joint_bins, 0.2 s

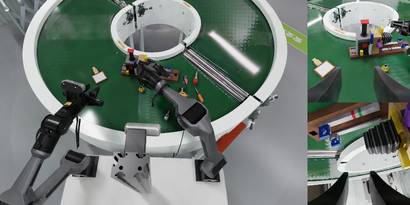R joints 45 122 -107 -47 59 -93, 469 -34 166, 74 -18 -65, 37 92 16, 27. L joints -16 41 -42 1 28 -1, 253 224 281, 89 -25 -38, -27 -96 1, 40. Camera -145 -39 921, 47 1 -88, 4 -100 1

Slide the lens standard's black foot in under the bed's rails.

114 120 135 151 130 124 73 128 128 128 128 128 128 106
